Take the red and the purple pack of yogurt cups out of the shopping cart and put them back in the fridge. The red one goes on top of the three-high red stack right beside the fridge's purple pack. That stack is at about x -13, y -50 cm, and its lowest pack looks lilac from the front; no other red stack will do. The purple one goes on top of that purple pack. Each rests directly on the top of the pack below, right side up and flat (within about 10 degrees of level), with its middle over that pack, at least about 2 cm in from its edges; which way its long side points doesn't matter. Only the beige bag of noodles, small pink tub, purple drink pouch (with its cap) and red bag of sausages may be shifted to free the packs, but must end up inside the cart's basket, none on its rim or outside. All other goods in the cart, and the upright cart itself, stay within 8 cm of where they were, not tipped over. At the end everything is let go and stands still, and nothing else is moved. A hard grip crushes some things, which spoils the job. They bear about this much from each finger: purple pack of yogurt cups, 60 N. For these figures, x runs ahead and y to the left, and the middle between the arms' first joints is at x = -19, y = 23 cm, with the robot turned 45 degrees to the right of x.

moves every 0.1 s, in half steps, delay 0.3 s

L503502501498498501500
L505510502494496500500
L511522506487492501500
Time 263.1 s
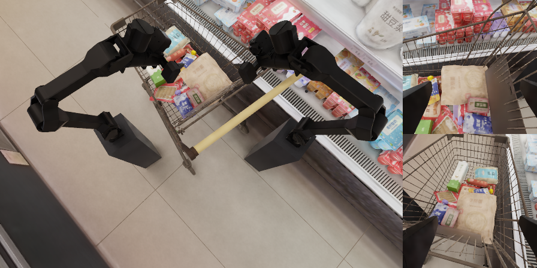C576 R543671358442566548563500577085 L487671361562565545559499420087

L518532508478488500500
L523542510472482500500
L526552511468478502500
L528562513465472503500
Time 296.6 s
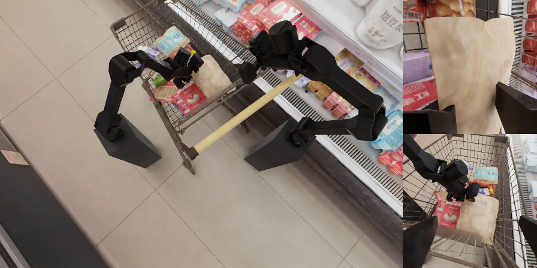C576 R543671358442566548563500577085 L503761394554576536562435544020

L513478510502500495490
L504476505503500497490
L499470503502500499491
L498466501502500499495
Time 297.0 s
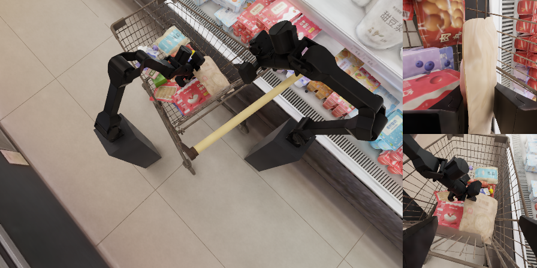C576 R543671358442566548563500577085 L506758395556574537560433544015

L498464501502500499492
L500464500501500497495
L501460502501500497495
L501462502
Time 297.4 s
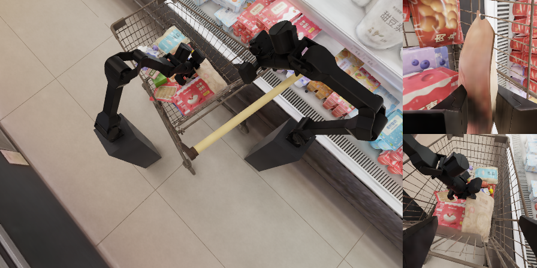C576 R543671358442566548563500577085 L505753395556574538560433544013

L500462500
L499462498
L499458498
L497460499
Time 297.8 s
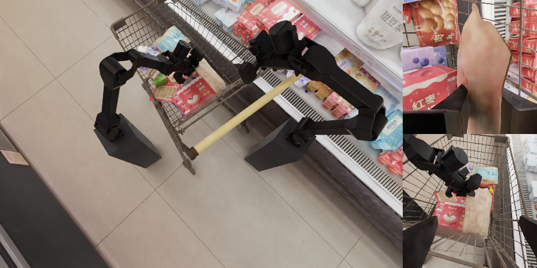C576 R543671358442566548563500577085 L504748395555575537560434544013

L497460499
L497460499
L499460498
L497460499
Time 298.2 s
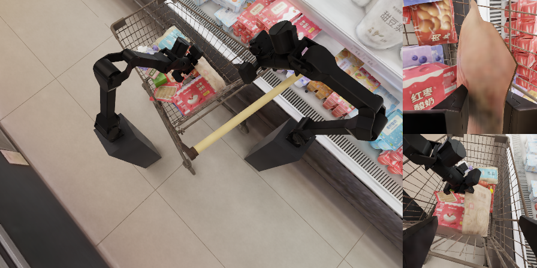C576 R543671358442566548563500577085 L503743394555575538560433544012

L495460498
L497458497
L497460497
L495460498
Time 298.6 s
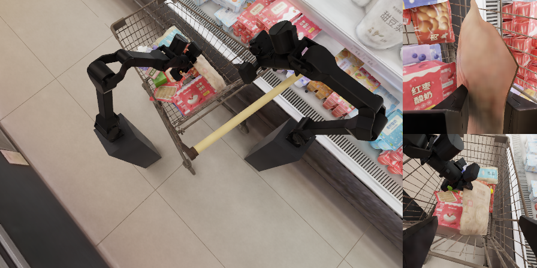C576 R543671358442566548563500577085 L502737393555575538560433544012

L499468498
L503478501
L503486503
L503488503
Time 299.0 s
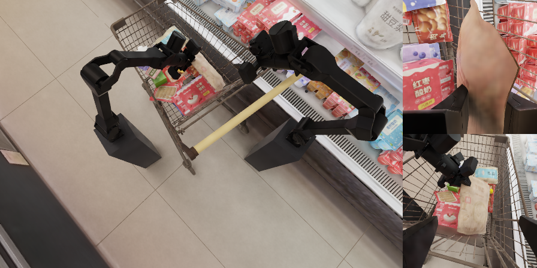C576 R543671358442566548563500577085 L500731392555575537560434544012

L504488505
L506488504
L505490502
L503494501
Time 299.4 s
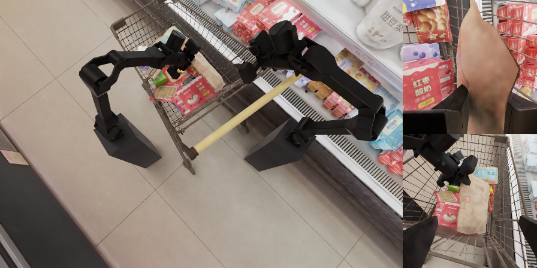C576 R543671358442566548563500577085 L500731392555575538560433544012

hold
hold
hold
hold
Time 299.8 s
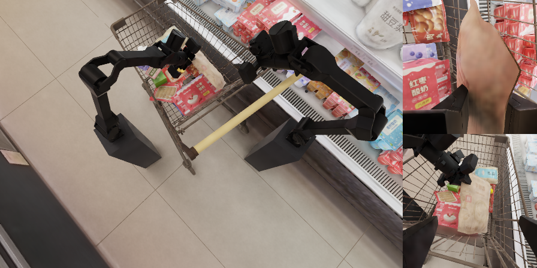C576 R543671358442566548563500577085 L500729393556574538559432544012

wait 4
L487508528498492501490
L449530606498470501490
L391558684497444503490
L342578716497430503490
L330580691497436503490
L373560620498456501490
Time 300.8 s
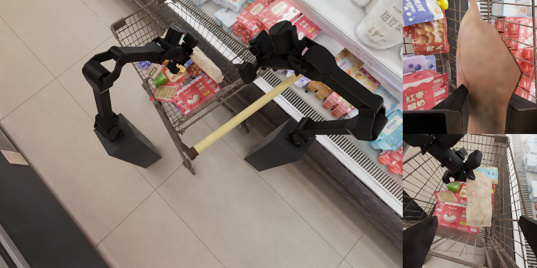C576 R543671358442566548563500577085 L495733405551574544554433551012

L445526547498482501490
L493504509
L506498500
hold
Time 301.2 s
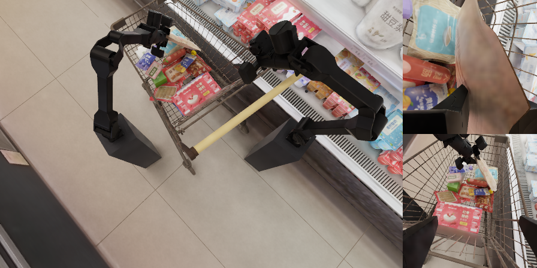C576 R543671358442566548563500577085 L466747437529576558532435569012

hold
L500512500500500500507
L503524501
L502532499
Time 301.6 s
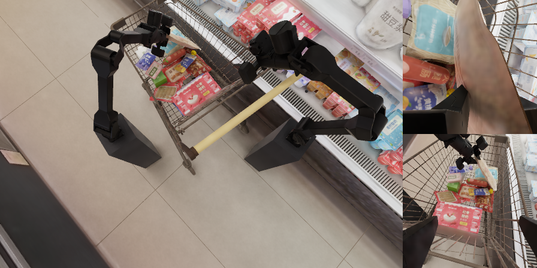C576 R543671358442566548563500577085 L467747437529576558532435569012

L504534499
L502532499
L503530503
L500524500
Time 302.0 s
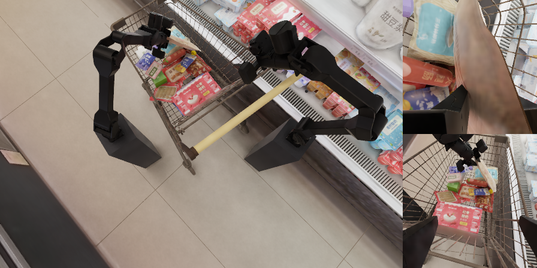C576 R543671358442566548563500577085 L467751437529576558532435569013

L499528498
L499534498
L499538498
L501540497
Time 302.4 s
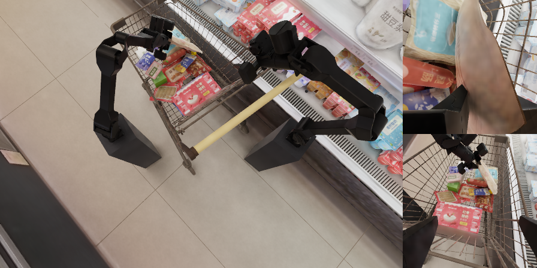C576 R543671358442566548563500577085 L468755438531575558532434568013

L502542495
L502546495
L497544493
L493540481494498502533
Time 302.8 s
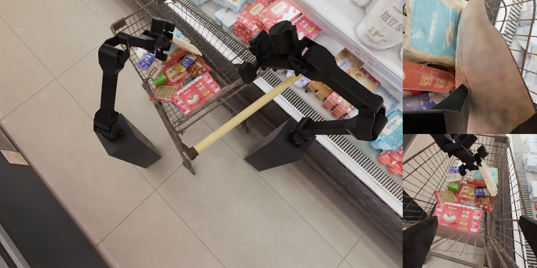C576 R543671358442566548563500577085 L469758439531574560532432566013

L491536471494500502533
L487534462493500503540
L487518466496500501534
L489500472498500501527
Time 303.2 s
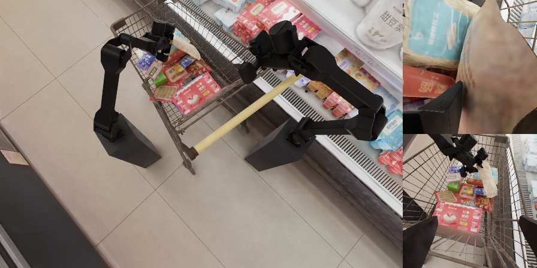C576 R543671358442566548563500577085 L468763439530574561531432567036

L489486478498500501506
L493480481
L490482480
L491488482
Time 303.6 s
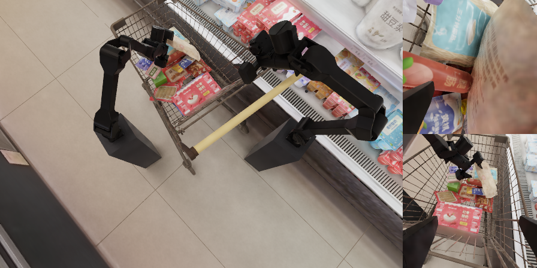C576 R543671358442566548563500577085 L466764433530575559531434568083

L491486482
L490484480
L490482480
L490484480
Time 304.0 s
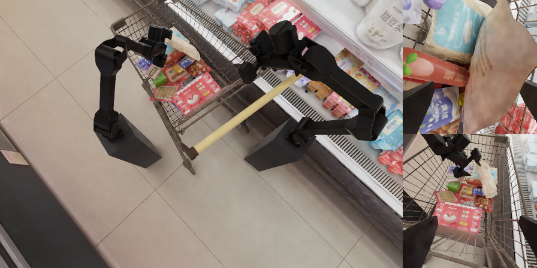C576 R543671358442566548563500577085 L465759431530575559531434568083

L493486481
L495498487
L497504493
L499506496
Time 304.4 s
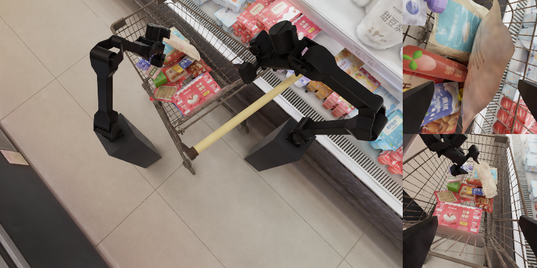C576 R543671358442566548563500577085 L464755428530575559531434568083

L499508496
L499506496
L499506496
L499506496
L499504496
hold
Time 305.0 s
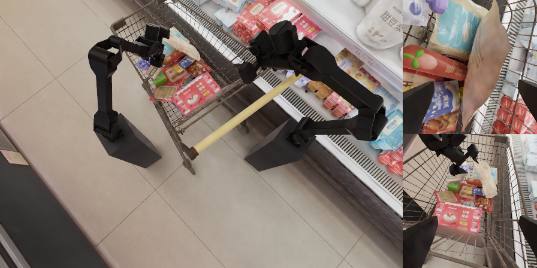C576 R543671358442566548563500577085 L463754427530575559531434568083

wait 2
L502500499501502502500
L507504495498506505500
L514506492497514508500
L522508489496522512500
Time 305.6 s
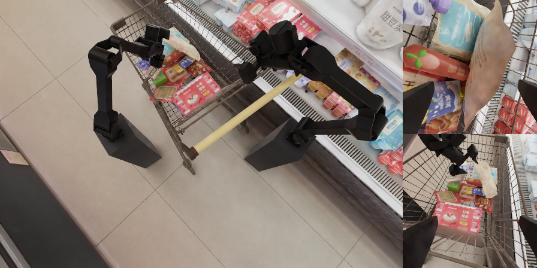C576 R543671358442566548563500577085 L463755427530575559532434569083

L528512483496528517500
L532514479496534519500
L535514474495540521500
L539516468493546522500
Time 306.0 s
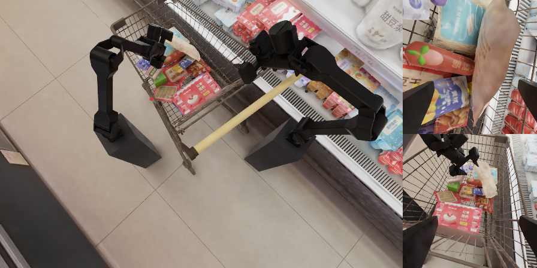C576 R543671358442566548563500577085 L466756425531579553543439566083

L541514462493552522500
L543514457493556522500
L545512455493558522500
L545512450493562522500
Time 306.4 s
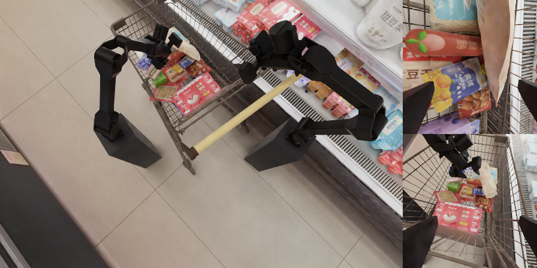C576 R543671358442566548563500577085 L473759419533585541569449551083

L542508447492564518500
L538504444493564516500
L538502442492564514500
L535500441492566512500
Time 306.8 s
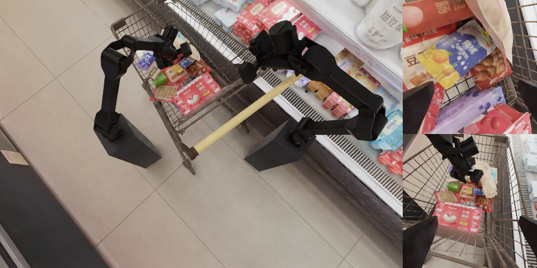C576 R543671358442566548563500577085 L482761410533592522591462520083

L532496440493564509500
L529494442492562507500
L526490445493558503500
L524488446492554501500
